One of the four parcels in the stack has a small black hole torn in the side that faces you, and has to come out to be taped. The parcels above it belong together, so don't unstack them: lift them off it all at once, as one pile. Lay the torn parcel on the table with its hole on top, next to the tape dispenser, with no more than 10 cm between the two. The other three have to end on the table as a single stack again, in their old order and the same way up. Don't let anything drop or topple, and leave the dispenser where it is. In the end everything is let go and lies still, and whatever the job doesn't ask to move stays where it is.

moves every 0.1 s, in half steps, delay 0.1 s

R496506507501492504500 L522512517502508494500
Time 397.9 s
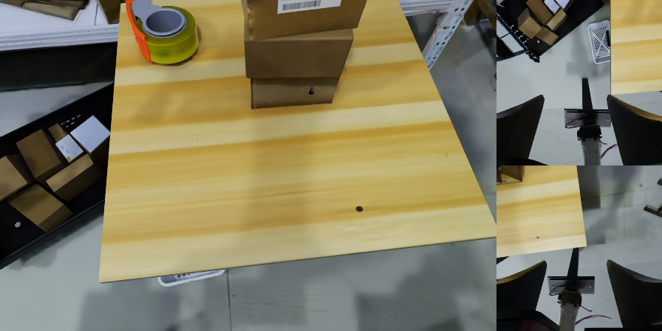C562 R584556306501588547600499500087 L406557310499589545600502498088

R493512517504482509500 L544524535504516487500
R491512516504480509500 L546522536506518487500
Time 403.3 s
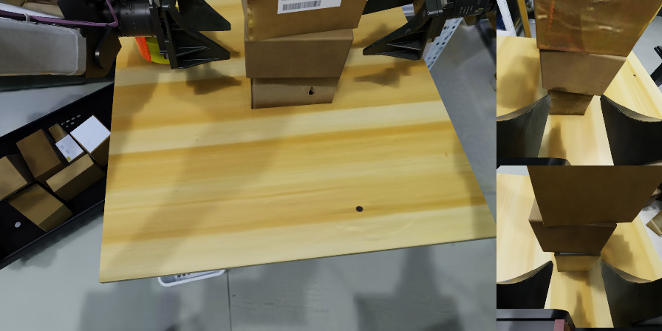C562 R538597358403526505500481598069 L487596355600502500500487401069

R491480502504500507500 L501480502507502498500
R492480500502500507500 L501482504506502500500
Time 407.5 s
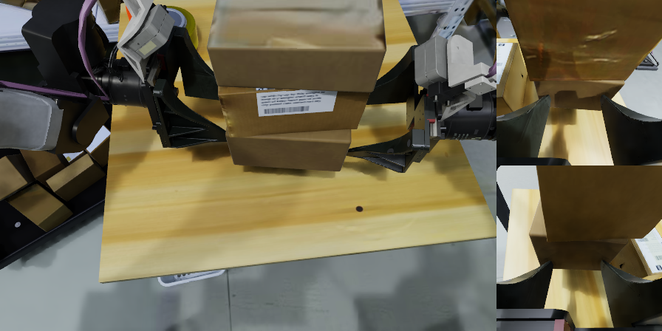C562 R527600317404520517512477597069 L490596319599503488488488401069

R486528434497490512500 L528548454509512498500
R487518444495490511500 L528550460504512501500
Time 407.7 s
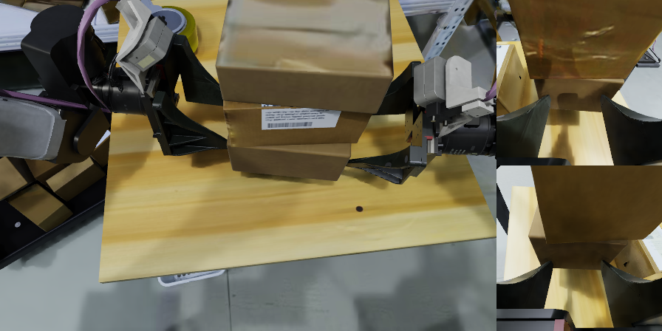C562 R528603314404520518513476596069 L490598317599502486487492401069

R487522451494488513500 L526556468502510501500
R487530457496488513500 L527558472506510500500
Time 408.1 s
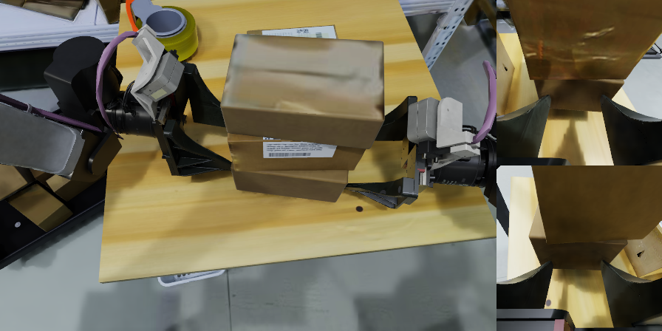C562 R529612310404520521516477596069 L491608313599503484484491402069

R486544461492486512500 L523564477506508500500
R485532467492486512500 L521552483504506499500
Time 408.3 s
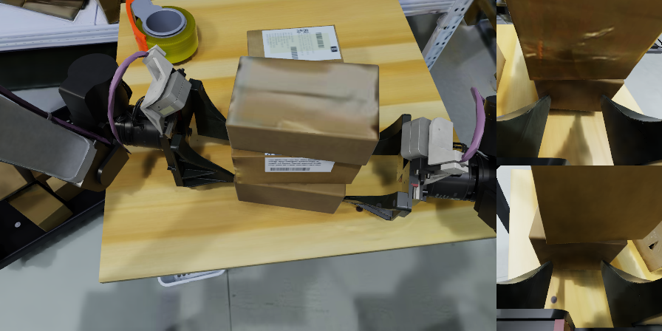C562 R529619308404519522517478596069 L492614312598503483483491402069

R486526469491486510500 L521542485504506499500
R497502487497490510500 L502522499504502499500
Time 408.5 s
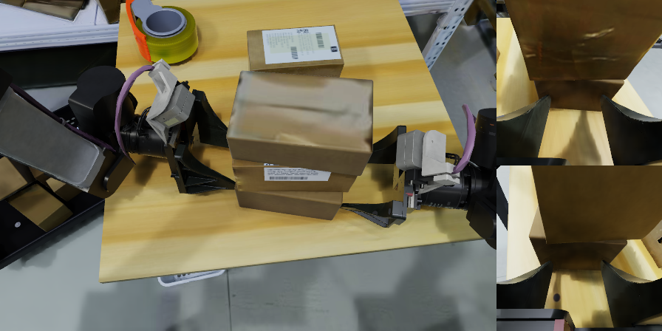C562 R529623307404519522518479596069 L492618312598503483483491402069

R510484501504494507500 L483512508500498500500
R529468502507494506500 L464494511
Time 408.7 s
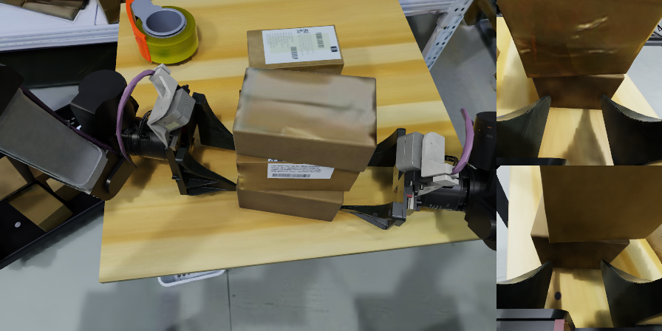C562 R530624307404519522518480596069 L492619312598503483483492402069

R542452506513494506500 L448480508502500501500
R537442538542494506495 L456478537515496500500
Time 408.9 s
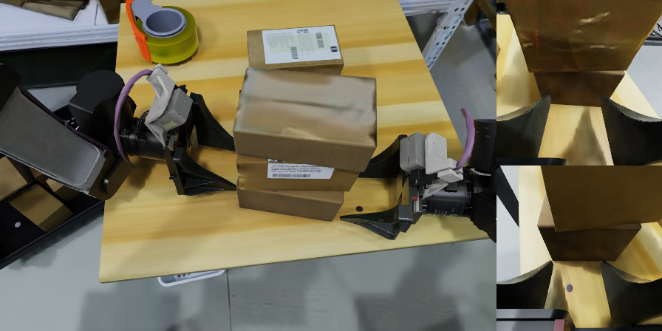C562 R532626302404521519519496598069 L490621312599504484485488402069

R526448563562494503495 L477466566537494496500
R514466554549494502500 L496464572546496492500
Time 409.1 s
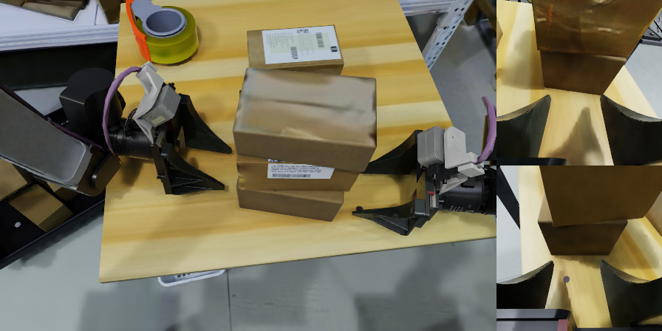C562 R536623305404520521519488597065 L485622314599506486487484402069

R515474558543494502500 L500466581554492494492
R519474572546496500500 L497476584553488496492
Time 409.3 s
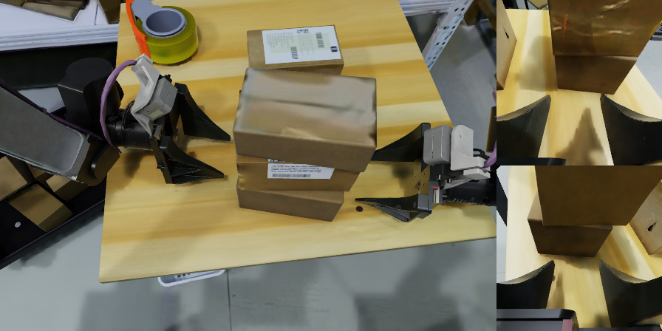C562 R537622309404519522518477596064 L485620319599506488488494401067

R522472583550496500493 L498482589559486498492
R522472585551494498493 L499484591560486500500
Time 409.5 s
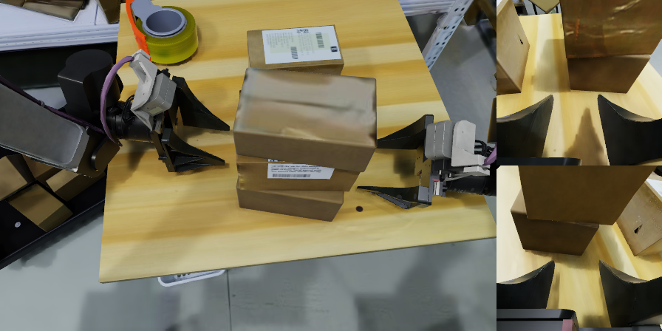C562 R539621315405518524517467593063 L485619324599506491491505401061

R517474586551492498492 L501490585558486502494
R513474587552492498500 L501490584560486502500
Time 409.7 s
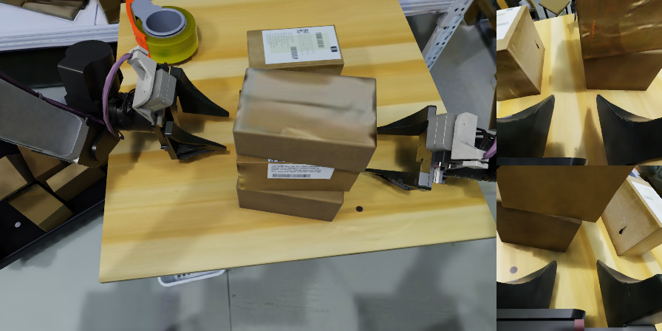C562 R541621322405517525516457589057 L486619329600508495494517402057

R505478585552490498494 L502488580560486502494
R496480580548488499500 L503490576559486504500
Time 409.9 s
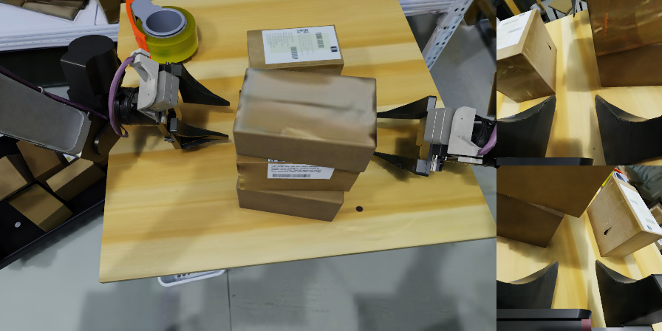C562 R542620329405516526513445583053 L486619334600509499496530405054

R490482578547486497494 L507488573559488504494
R487484575547486497500 L509486571561488505500
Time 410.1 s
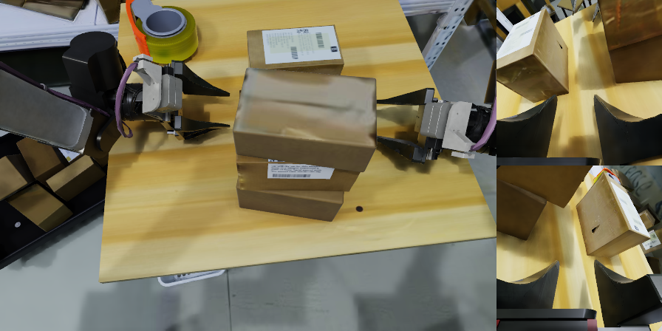C562 R543620336405515527511436576049 L486618339599510503499542409050

R479486573547484497500 L510486567561488505500
R476488570547486497500 L511486565559488504500
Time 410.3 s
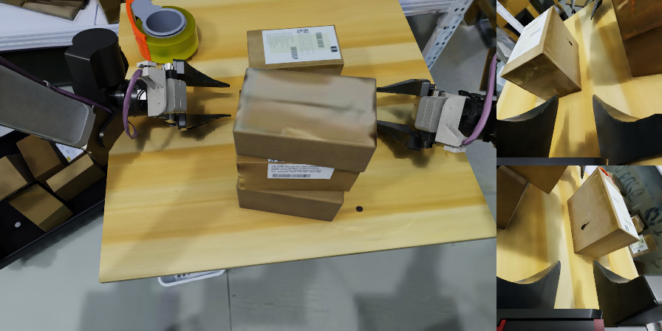C562 R543619343405514526508428569046 L486618343599510508501554416047

R477488568547486497500 L511484563559488504500
R477492560540488497500 L513484558557490506500
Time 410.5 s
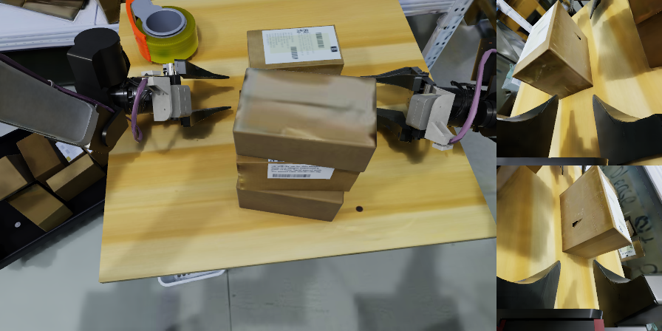C562 R542619348404514526505421562046 L486619347599510511503562422047

R482492543530490498500 L512484545545492504500
R481492536528490497500 L511484541542494506500
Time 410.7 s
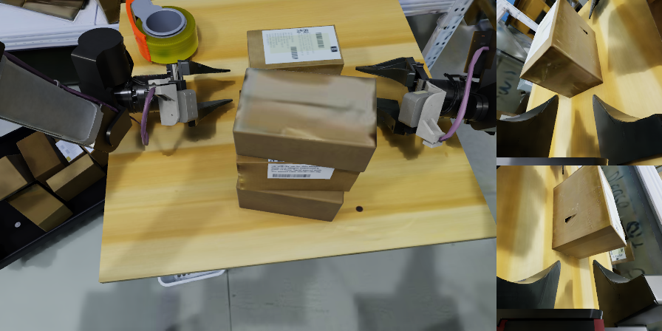C562 R540620354404512525502414552046 L487619351598510516503573432047

R481492536528490497500 L509484540538494505500
R482492534526490497500 L511484536534494503500
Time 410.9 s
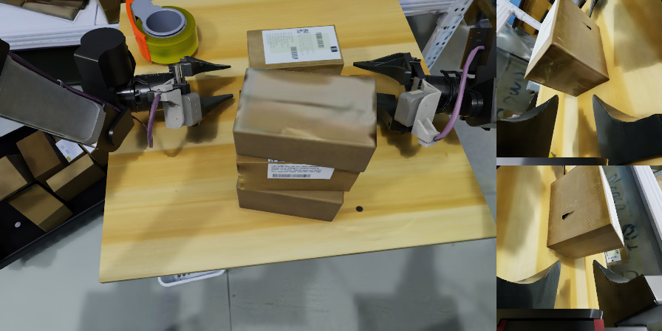C562 R540619355404512525501412548046 L487618352598510518503577436047

R482498528523492498500 L510490532531494502500
R485496525521494498500 L510490530529496502500
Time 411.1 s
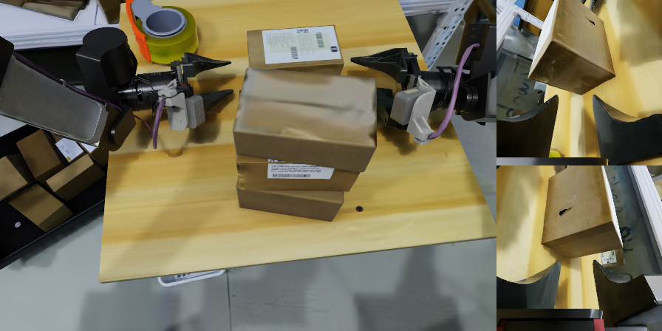C562 R539620359404512524499409541046 L487618355597510521503582443047

R484500520515494498500 L509492527522496502500
R489486516513496499500 L508480515518500501500
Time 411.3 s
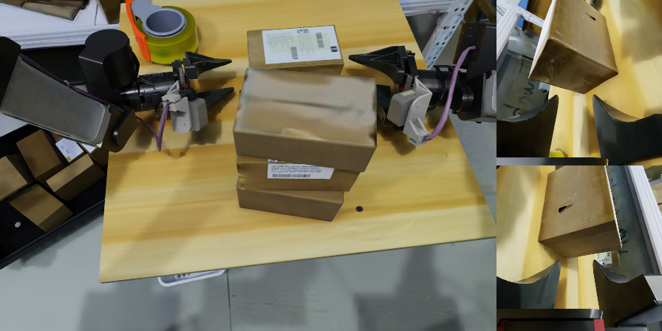C562 R539620360404511524498407537046 L487619356597510522503585447047

R492474514513498499500 L509466505515504498500
R493476510508498500500 L510466503513504497500
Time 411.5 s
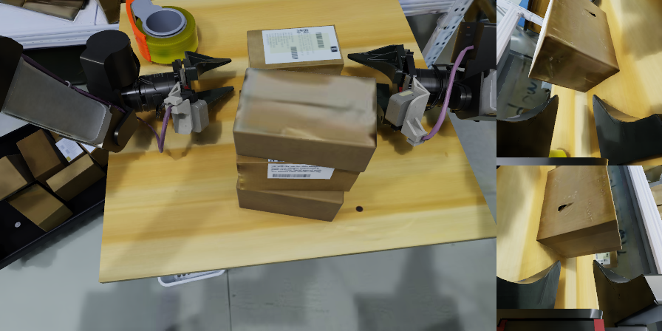C562 R539620361404511524497406535046 L487619357597510523503586449047

R493480509 L510468503511504497500
R492480506 L510468503511504497500
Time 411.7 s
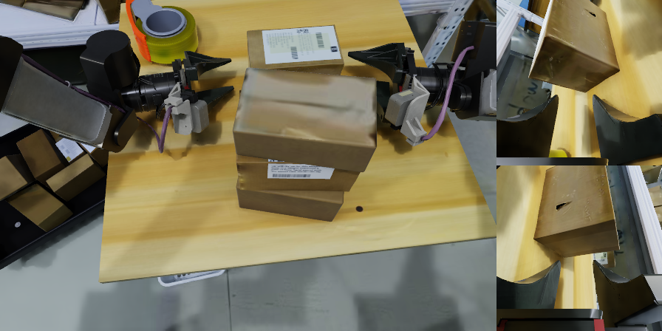C562 R539619361404511524497406533046 L487619357597510523503586450047

R492480506 L510468503511504497500
R492480506 L510468503509504496500
R492480506 L510468503509504496500
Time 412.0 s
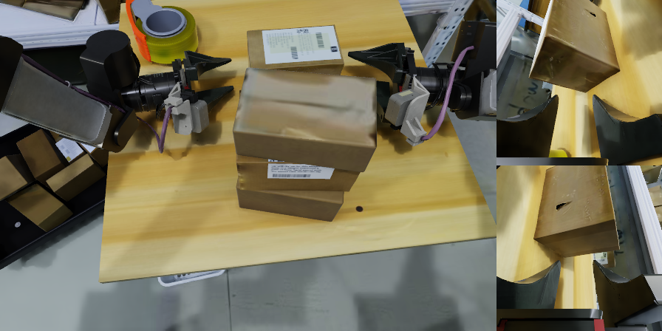C562 R539619361404511524497406533046 L487619357597510523503586450047

R492480506 L510472503509504498500
R492480506 L510472503509504498500
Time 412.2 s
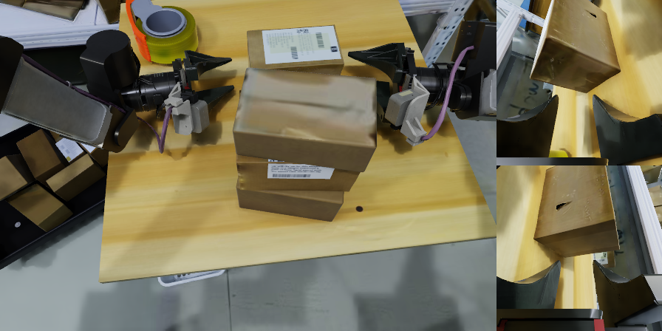C562 R539619361404511524497406533046 L487619357597510523503587450047

R492480506 L510470503509504498500
R492482506 L508472502507504498500
R492480506 L508472502507504498500
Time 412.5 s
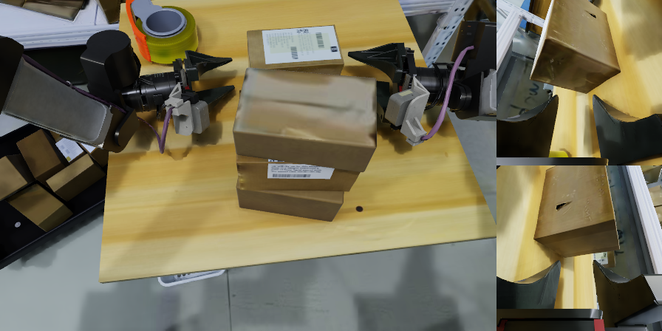C562 R539619361404511524497406534046 L487619357597510523502587451047

R492482506 L507472504507502498500
R492482506 L507472504507502498500
R492480506 L507472504507502498500
R494480507 L507472504507502498500
R494480507 L507472504507502498500
R494480507 L505472504507502498500
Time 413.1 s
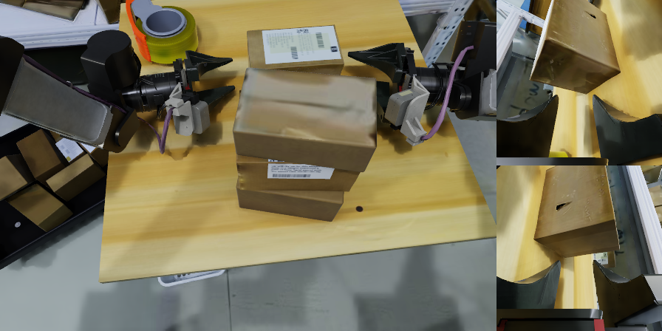C562 R539619361404511524497406534046 L488619357597510523502587451047

R493480509 L505472505507502498500
R493480509506496502500 L503476505507502498500
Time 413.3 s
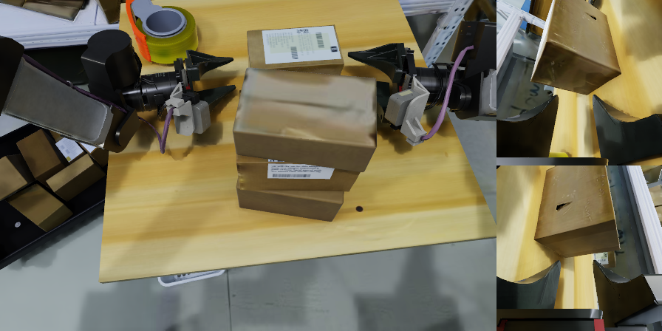C562 R539619361404511524497406534046 L488618357597510522502587451047

R493484504 L503482503
R493486502 L501484502
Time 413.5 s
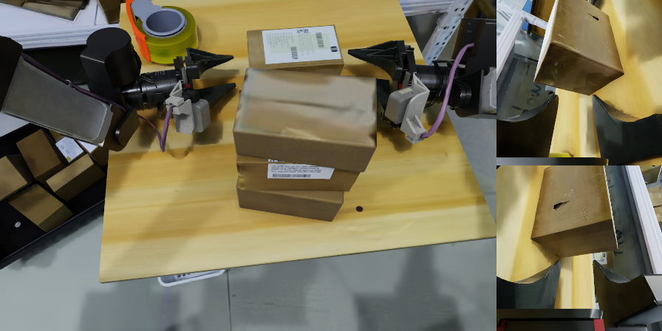C562 R538618362404511524497406533046 L488617357597509522503588452047

R494488500 L501484502
R494488500 L501484502
R478482498 L518472509505500497500
R460476495502494501500 L535462516507498496500
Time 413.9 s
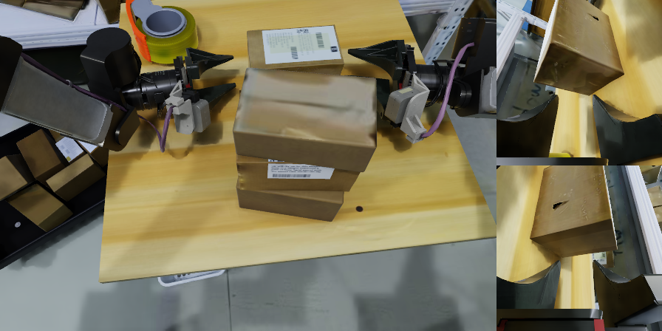C562 R538618362404511524497405532046 L488617357597509522503588452047

R450488486495494503500 L545474511503500497500
R451496482493494502500 L542494506
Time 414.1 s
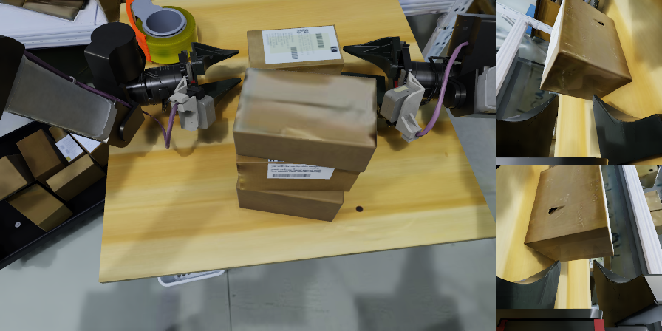C562 R535617362403510522497405530046 L492614358597508521503589455047

R459502476489494503500 L534504499494502498500
R457504467486488504500 L534508491494506498500
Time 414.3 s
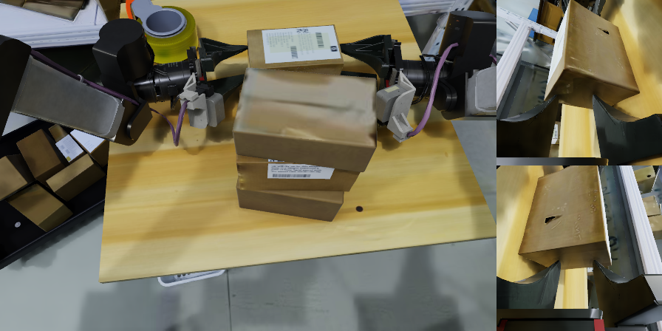C562 R532616362403510522497404529046 L495613358598507521503590456047

R456480471490486506500 L530482488497508497500
R457456475495486505500 L527456487499508498500
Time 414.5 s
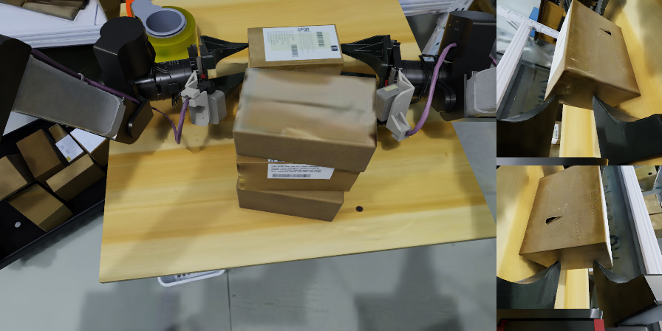C562 R532616362403510522497405530046 L495612358597506521504590456047

R452436478489486503500 L518440486490508497500
R447420481486484504500 L512422487487508496500
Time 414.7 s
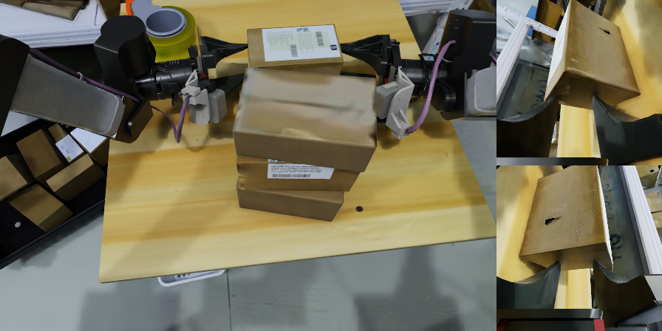C562 R532616362403511523497406535046 L495612358597508521503588453047

R442408484482482503500 L503416488479508492500
R435410481476482504500 L497420489473508492500
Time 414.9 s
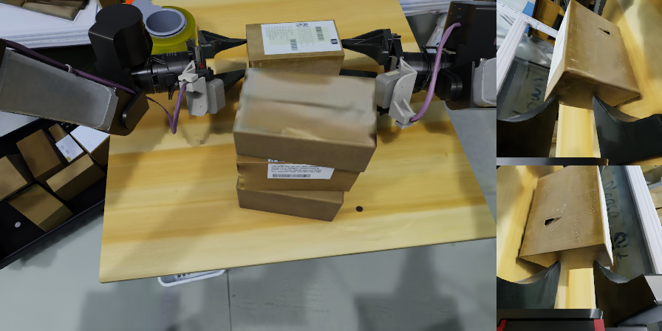C562 R531612362403514522497409542046 L494608358597510521503585448047

R433418481474482503500 L493432488462510494500
R431426480472482504500 L494438486458510492500
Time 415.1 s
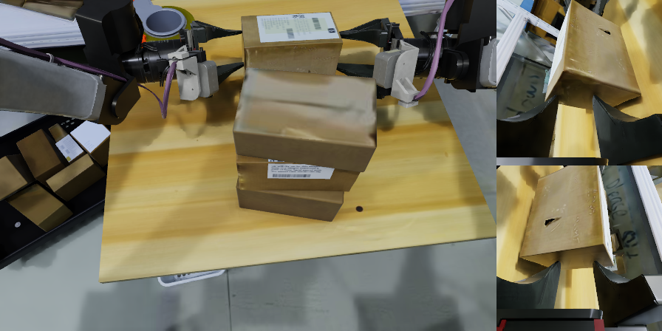C562 R530610362403516520496414550046 L493605358597510521504582443047

R433444481467482505500 L494446486458510492500
R433460479465484505500 L494454484460510493500
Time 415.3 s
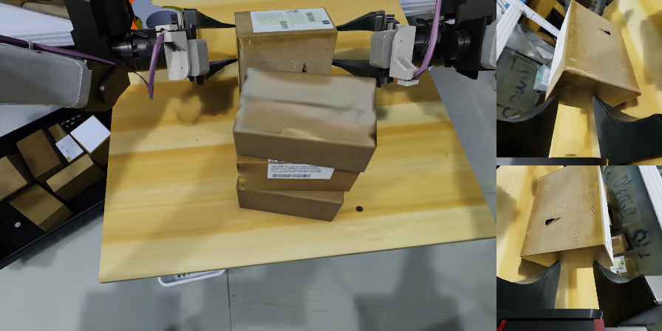C562 R527607362403520517495422562046 L490601358597513520505572431047

R433468481461484506500 L494458484458510492500
R431476478457484506500 L493464481457510492500
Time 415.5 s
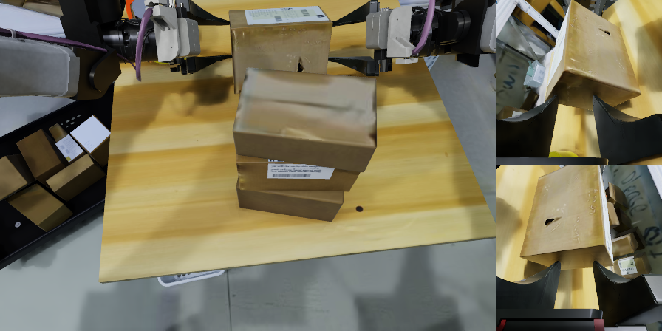C562 R525605362404522515494427568046 L488600358597514519505565424047

R431484480454484508500 L491472481452510493500
R431492478452484507500 L491482481450510494500
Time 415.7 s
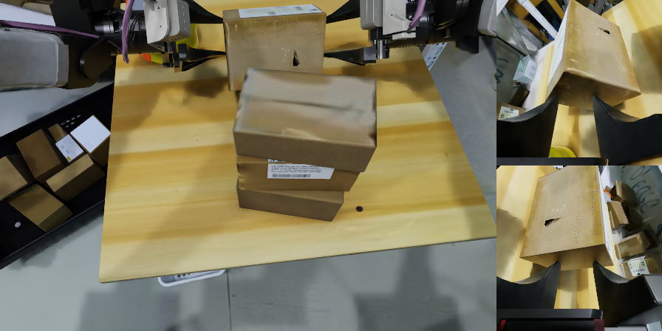C562 R523603362404524512493436576046 L486599358597516518506556417047

R431494478454486508500 L491492481450510494500
R431492480456486508500 L493498481452510493500
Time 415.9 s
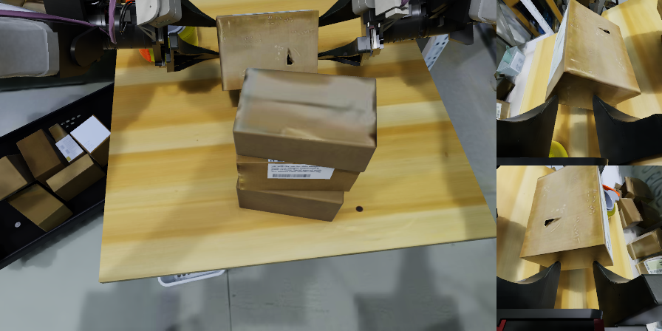C562 R520604361404527507492450586046 L483599357597519516507540408047

R432494477454486510500 L491506481450510492500
R432496477451486511500 L491516481446512493500
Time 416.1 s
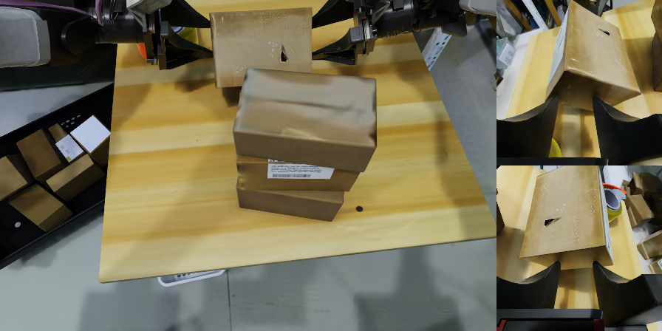C562 R517604360404528504492461592046 L480598357597520514508528404047

R430502474449486513500 L491524481444512492500
R432502475449488513500 L490534483444512492500
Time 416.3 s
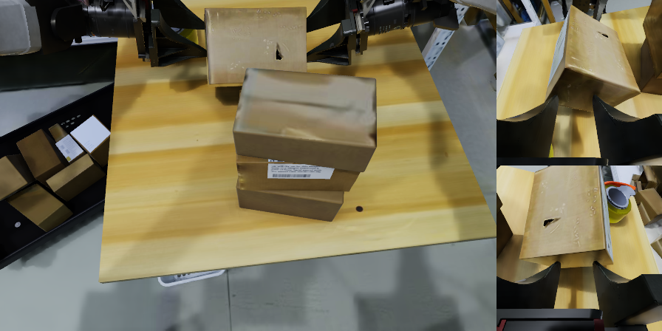C562 R515606359404529499491473596046 L478597356597521511508515401047

R432504475448488514500 L488546482446510493500
R434502475448490514500 L488548482448510492500
